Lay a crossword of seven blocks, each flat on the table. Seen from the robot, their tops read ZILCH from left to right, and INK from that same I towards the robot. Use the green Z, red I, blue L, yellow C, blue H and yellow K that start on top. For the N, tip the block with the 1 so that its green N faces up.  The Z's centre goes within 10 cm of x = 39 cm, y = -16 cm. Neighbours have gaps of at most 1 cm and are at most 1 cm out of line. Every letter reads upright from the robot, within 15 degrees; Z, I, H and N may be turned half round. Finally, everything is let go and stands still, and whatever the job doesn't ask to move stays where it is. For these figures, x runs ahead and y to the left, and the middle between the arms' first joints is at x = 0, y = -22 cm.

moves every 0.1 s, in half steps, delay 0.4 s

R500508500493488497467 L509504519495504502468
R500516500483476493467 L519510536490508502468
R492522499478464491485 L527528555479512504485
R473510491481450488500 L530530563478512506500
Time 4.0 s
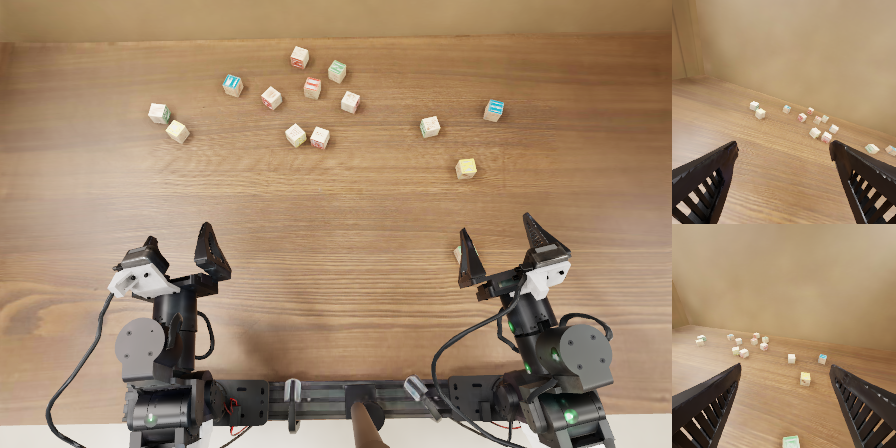C571 R558641300474499597597497526090 L441651299488511599594470514090

R464494487487442486500 L533516570484510508500
R464492487489442485500 L534498579488510508500
R466484488497452486500 L522482566497504507500
R472482490503454484500 L521478568500504506500
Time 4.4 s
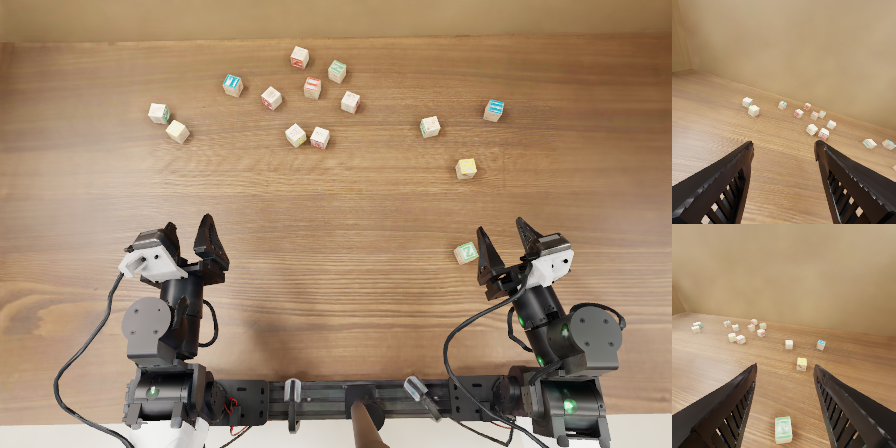C571 R562651302467518593594499534058 L446657308496521598596472510059

R481484494502456479500 L525480574500506506500
R488482497503464482500 L523472570502506505500
R491482501509464478500 L526482572500506506500
R494486504508462475500 L531478580500508506500
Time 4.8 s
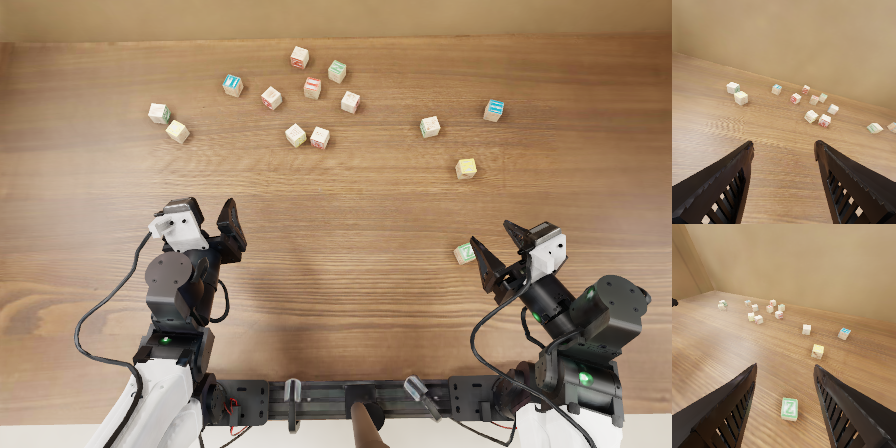C571 R559655300451529582586501551058 L451661316500530595597475508059

R497484507509468478500 L526476572501506507500
R502486512513466475500 L527480574500506506500
R504492510510466472500 L532488579497508507500
R505486515515470476500 L527488570498506506500
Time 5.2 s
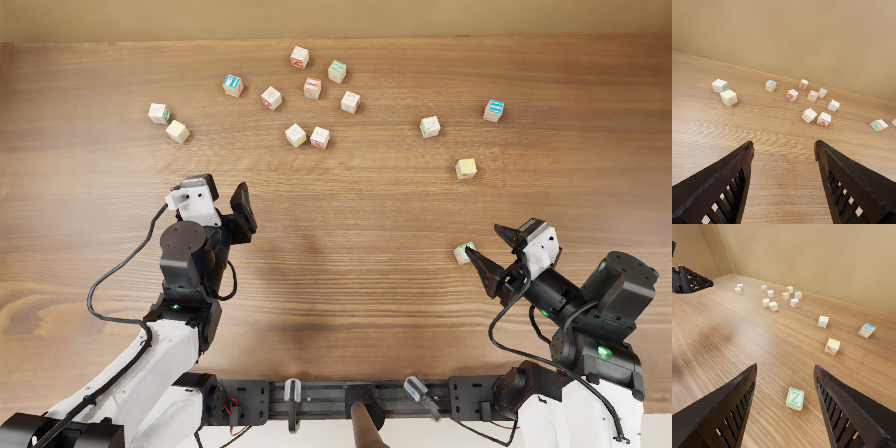C571 R558659299440541569576503564058 L456664326504537593597478505059

R506494516513468473500 L528488573498508506500
R507500514511468470500 L534490579497510507500
R508496516512472472500 L533488572500508506500
R508502516511470470500 L536490574498510506500
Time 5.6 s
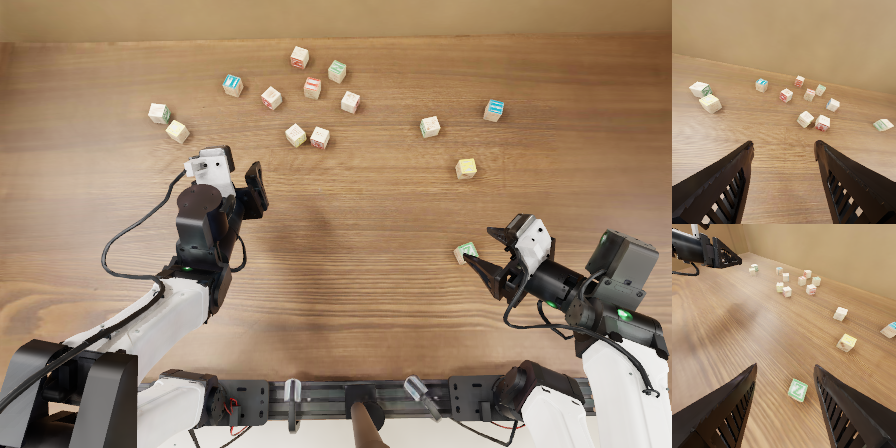C571 R557663298434551555564502576058 L460665336507542590598480502059

R506508516507466468500 L537494578495510507500
R508506516507472473500 L533490570498510506500
R508508516507470468500 L536490574498510506500
R508512516505468467500 L542494581496512505500
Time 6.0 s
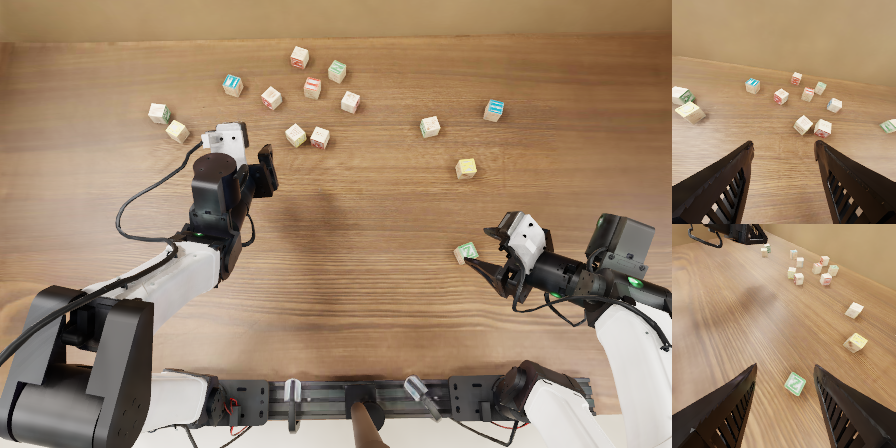C571 R558666298433560544553498585058 L464668346508548587599483500059

R508508516505472472500 L539490573498510504500
R511512515506472470500 L541492574498512506500
R509514515505470467500 L543496579495512507500
R508512516503474473500 L539492573498512506500
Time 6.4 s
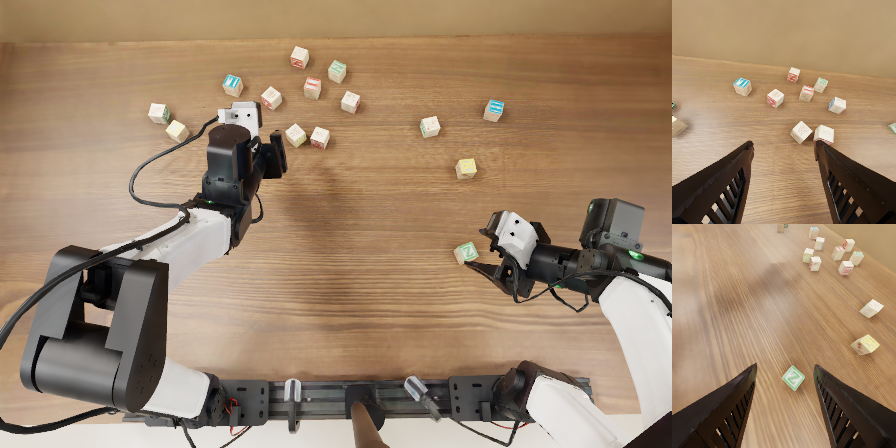C571 R558669298435568533541495591058 L468670355509554584599486498059

R509514515503474471500 L541496572496512505500
R509516515503470467500 L543498579493512506500
R508512516505474472500 L539494573496510505500
R510514517503474471500 L541498574496512505500
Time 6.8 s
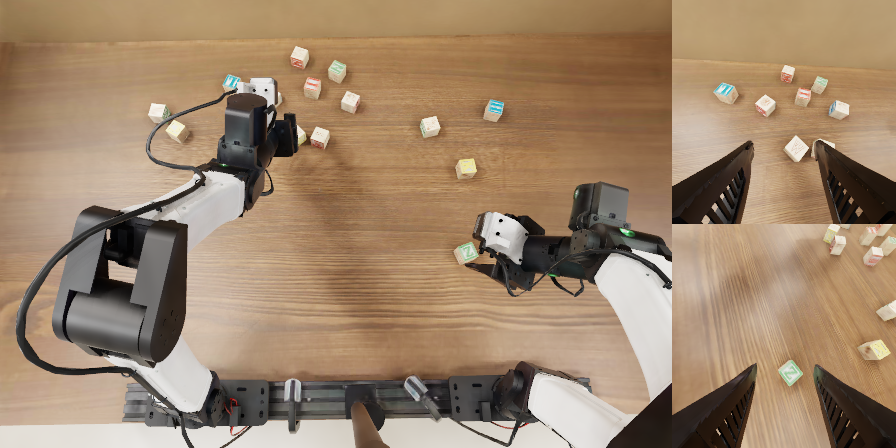C571 R559674298442578522526492596058 L473673366511560579599489494058

R511516515502472468500 L543502574493512506500
R508512516501474472500 L540500571496510505500
R510510517501476472500 L537504561496510505500
R510508517503476473500 L533504555496510505500
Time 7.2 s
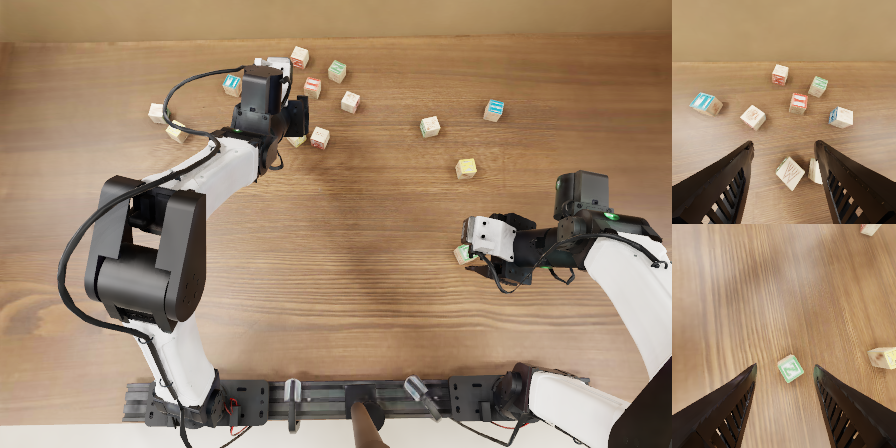C571 R560678298449585515514491599058 L477675374512566574599492492058

R508508516505476474500 L530504554498510504500
R508504516504480480500 L528502542501510503500
R508500516504480480500 L525506534498510504500
R507498518504480480500 L523506529496510505500
